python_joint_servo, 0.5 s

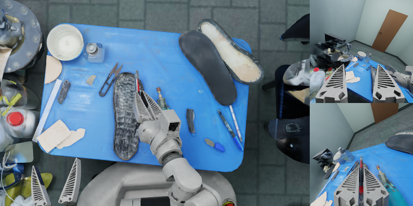R joints -67 12 -15 -125 26 -55 -21, 528 25 67, 76 32 -57, 3 -89 -45, 14. L joints 124 -17 -8 -165 -17 25 -13, 344 256 206, 93 -1 -36, 12 -94 32, 119. Camera 414 -19 1467, 7 0 -100, -6 -100 -1
right.servo_j([-1.175, 0.207, -0.259, -2.186, 0.448, -0.954, -0.365])
right.gripper.move(0.014)
left.servo_j([2.173, -0.305, -0.146, -2.873, -0.291, 0.433, -0.233])
left.gripper.move(0.119)

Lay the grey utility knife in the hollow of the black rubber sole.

right.servo_j([-1.220, 0.177, -0.279, -2.161, 0.558, -0.889, -0.446])
right.gripper.move(0.013)
